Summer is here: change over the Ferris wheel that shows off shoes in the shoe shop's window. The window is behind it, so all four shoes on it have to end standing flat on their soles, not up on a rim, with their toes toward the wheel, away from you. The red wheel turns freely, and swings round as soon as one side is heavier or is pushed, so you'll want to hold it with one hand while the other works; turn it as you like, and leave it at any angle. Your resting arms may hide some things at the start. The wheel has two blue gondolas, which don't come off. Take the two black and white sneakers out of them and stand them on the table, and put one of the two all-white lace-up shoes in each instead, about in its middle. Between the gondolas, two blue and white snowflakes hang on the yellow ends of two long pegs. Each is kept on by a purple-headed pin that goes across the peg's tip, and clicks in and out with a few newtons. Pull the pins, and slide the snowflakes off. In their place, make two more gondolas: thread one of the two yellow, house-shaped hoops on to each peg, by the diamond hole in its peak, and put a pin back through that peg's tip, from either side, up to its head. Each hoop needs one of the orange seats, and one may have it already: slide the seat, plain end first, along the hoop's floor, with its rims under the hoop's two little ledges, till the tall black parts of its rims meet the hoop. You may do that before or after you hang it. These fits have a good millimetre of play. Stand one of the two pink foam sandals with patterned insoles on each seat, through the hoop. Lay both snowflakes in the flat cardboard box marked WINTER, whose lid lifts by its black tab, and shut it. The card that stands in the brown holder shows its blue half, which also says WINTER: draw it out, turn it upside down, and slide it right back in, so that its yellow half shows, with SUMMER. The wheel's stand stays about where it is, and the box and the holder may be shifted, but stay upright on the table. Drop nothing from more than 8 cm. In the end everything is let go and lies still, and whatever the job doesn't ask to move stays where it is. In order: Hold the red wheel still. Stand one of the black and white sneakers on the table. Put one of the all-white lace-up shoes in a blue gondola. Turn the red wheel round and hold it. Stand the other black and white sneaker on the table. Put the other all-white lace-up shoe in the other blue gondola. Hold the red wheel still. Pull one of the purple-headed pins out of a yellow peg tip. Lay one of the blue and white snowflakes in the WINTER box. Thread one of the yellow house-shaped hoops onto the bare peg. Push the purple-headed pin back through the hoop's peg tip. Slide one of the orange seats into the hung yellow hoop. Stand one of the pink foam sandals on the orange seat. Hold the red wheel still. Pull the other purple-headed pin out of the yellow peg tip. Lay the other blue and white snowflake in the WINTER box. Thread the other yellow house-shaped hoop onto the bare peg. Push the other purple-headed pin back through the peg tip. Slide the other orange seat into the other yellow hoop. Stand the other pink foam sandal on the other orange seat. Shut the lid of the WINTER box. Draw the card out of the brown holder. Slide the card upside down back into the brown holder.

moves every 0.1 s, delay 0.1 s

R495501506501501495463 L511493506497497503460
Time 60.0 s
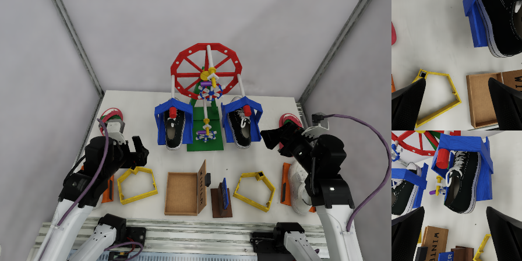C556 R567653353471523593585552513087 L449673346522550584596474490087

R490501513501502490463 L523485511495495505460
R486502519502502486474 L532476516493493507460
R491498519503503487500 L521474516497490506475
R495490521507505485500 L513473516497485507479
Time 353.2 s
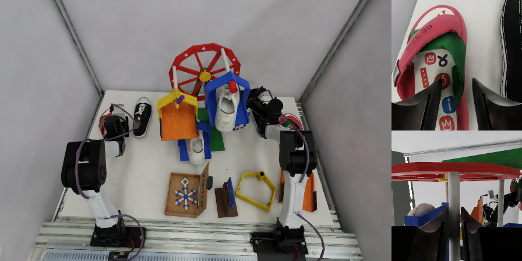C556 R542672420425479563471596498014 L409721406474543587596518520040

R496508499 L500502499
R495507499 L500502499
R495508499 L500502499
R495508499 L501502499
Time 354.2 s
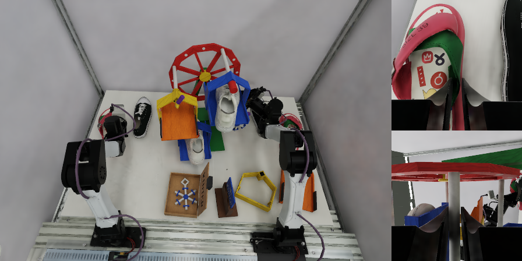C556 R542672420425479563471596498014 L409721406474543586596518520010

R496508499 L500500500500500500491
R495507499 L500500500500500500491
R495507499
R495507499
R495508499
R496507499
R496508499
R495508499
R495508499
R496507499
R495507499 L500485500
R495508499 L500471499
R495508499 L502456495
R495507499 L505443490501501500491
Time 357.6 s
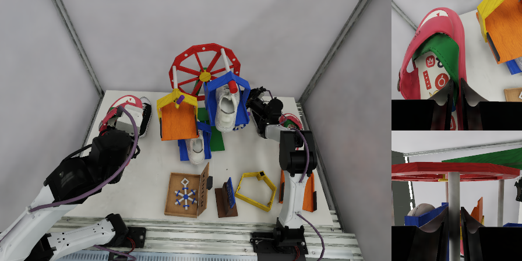C556 R542672420425479563471596498014 L455639341504532595595528486007

R496508499 L518505479499494500494
R495508499 L521505478499495498494
R495507499 L510502485501495498494
R496507499 L509502486502494497494
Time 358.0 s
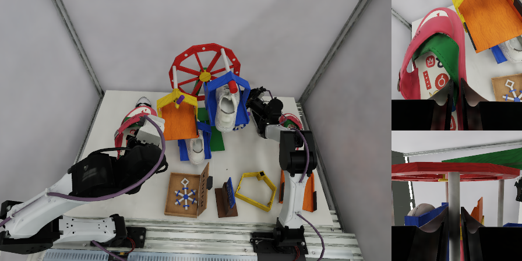C556 R542672420425479563471596498014 L467643334507538592594529481007

R495508499 L511502487502495496494
R495508499 L522503483502497497494
R495508499 L519503488502498498494
R495507499 L518503488503497498494
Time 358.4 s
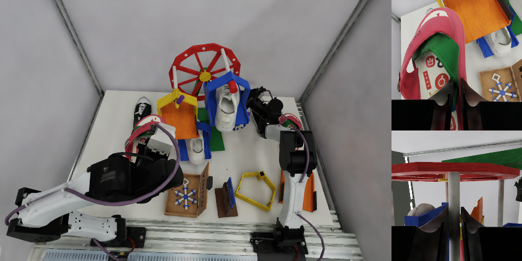C556 R542672420425479563471596498014 L476647329508542590595526480007

R496507499 L518502488503498497494
R495507499 L525501485503499496494
R495508499 L520500489504500498494
R495507499 L518502492504499498494
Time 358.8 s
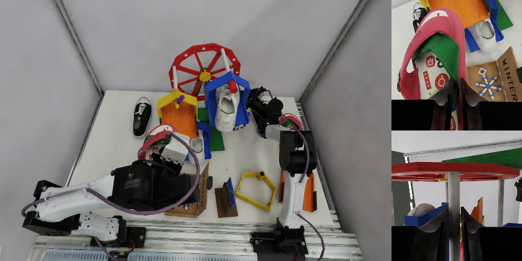C556 R542672420425479563471596498014 L485651323511544589595522478007

R496507499 L515501494504500498494
R496507499 L516500493504500498494
R495508499 L517500493503501499494
R496508499 L512498496503500499494
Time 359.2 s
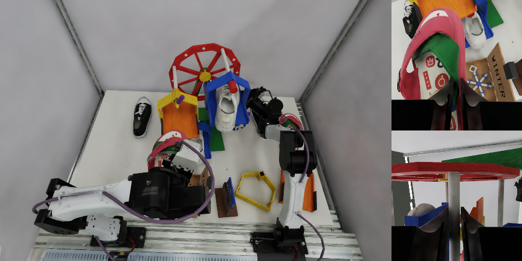C556 R542672420425479563471596498014 L491654321512545588595520477007

R496507499 L504500501504500499494
R496507499 L499501504504500499494
R495507499 L497503505504500499494
R495508499 L495504506504500500494
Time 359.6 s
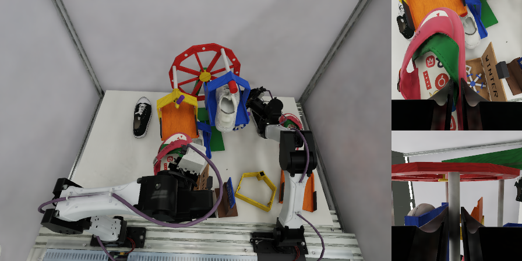C556 R542672420425479563471596498014 L493656320513545588595518477007

R496507499 L494503507504500501494
R496507499 L494502508504500501494
R495508499 L493503508504500501494
R496508499 L494501506504500501494
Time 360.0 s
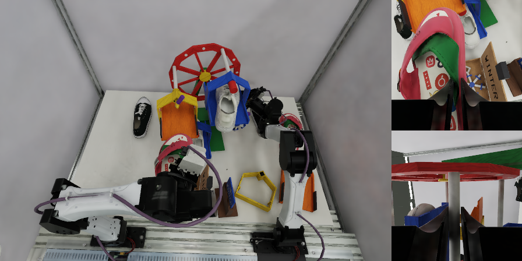C556 R542672420425479563471596498014 L494658321513544589595518477007

R496507499 L494498504503500501494
R495507499 L494496504503500501494
R496507499 L493496504503500501494
R496508499 L493496503503500502494
